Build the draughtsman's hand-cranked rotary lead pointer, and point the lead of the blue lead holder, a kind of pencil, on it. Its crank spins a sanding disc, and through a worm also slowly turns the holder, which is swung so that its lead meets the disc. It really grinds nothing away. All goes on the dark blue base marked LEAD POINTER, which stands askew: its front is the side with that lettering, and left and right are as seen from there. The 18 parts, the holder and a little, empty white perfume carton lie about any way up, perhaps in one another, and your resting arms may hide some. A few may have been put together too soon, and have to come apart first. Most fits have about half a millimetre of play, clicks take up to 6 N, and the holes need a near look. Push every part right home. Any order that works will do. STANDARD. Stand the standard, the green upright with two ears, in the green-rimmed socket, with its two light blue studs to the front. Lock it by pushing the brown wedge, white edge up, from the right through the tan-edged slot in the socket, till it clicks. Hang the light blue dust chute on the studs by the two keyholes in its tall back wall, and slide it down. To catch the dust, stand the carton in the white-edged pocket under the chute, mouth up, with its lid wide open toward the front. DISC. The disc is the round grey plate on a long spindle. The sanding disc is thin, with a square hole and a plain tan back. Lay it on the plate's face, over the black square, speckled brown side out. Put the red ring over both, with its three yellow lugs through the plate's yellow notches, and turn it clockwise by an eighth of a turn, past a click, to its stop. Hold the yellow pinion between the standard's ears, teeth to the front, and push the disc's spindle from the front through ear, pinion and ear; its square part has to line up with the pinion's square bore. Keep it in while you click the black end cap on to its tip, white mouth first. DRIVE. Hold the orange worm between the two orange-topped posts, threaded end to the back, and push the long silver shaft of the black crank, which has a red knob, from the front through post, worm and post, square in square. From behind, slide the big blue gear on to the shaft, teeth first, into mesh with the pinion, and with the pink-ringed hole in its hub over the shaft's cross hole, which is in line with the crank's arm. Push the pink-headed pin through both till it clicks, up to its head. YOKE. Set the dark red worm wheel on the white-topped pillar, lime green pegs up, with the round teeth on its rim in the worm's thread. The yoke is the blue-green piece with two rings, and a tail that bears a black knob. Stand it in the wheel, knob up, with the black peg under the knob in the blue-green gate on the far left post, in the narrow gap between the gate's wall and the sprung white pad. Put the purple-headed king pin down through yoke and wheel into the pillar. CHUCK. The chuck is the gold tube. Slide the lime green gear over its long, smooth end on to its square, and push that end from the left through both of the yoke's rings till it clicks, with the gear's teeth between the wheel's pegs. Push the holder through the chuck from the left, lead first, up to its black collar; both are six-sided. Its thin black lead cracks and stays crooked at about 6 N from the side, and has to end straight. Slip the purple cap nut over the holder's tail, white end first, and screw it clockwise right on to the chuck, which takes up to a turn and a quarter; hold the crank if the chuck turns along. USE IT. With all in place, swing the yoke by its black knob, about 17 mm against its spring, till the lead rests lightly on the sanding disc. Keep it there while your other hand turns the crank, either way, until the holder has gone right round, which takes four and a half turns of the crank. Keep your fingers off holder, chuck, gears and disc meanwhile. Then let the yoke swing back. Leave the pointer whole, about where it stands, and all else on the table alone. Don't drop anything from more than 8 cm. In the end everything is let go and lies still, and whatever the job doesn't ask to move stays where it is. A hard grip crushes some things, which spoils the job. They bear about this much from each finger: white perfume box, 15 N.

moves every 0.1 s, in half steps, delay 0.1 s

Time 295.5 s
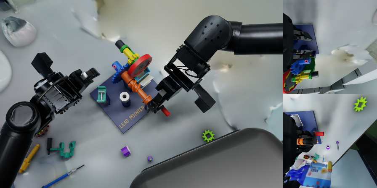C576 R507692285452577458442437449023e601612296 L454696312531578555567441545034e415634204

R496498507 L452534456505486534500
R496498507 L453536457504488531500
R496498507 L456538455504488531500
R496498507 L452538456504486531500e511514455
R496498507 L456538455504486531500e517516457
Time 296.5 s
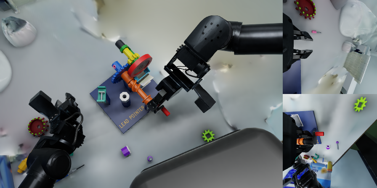C576 R507692285452577458442437449023e601612296 L425711295466569564577481561034e418639185

R496500507 L483524475502494513500
R496498507 L475520479504492518500
R496498507 L482526477501492515500
R496498507 L487520481501494511500
R496498507 L493512489500496506500
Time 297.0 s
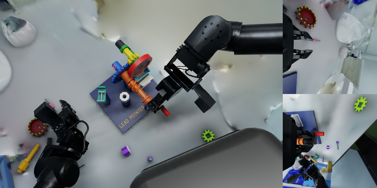C576 R507692285452577458442437449023e601612296 L418716290452560564575490566034e422642183

R496500507 L493512489499496508500
R496498507 L494510492501496511500
R496498507 L495512490501496509500
R496498507 L497510490502496507500
R496498507 L495510490499496508500
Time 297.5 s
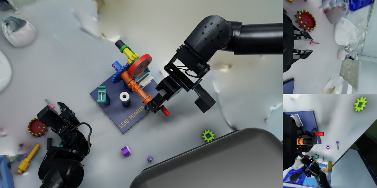C576 R507692285452577458442437449023e601612296 L415717288443554562572496569034e425644183

R496498507 L497512490499498508500
R496500507 L496510492502498507500
R496500507 L500508494
R496498507 L504506495
R496498507 L503504497
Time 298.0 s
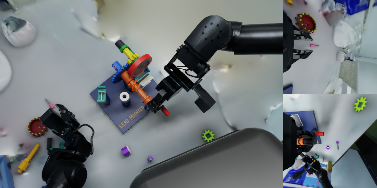C576 R507692285452577458442437449023e601612296 L414718287440551562571499570034e427646183

R496498507 L503504497
R496498507 L503504499
R496498507 L503502499
R496498507
R496498507
R496498507 L499502502
R496498507 L496504505
R496500507 L493506508
R496498507 L490504509
R496498507 L494502506
R496498507 L492502506498498499500
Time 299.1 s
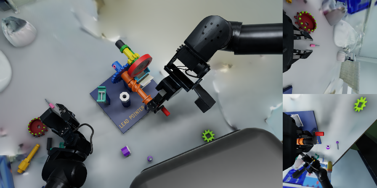C576 R507692285452577458442437449023e601612296 L413720287440551562571499570034e427646184

R496498507 L491504508
R496498507 L490502511
R496498507 L490502509
R496498507 L490502509
R496498507 L489504509
